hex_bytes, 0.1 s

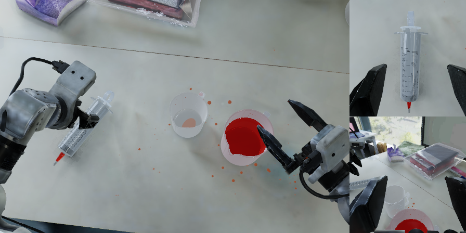R 165 667 202, -63 9 77, 78 2 63, 61. L -183 818 262, 23 93 28, 81 -2 -59, 64. Camera 925, 0 96 29, 100 0 0

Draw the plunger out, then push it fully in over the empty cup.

80080080080080080041280080080080B80B7F6347
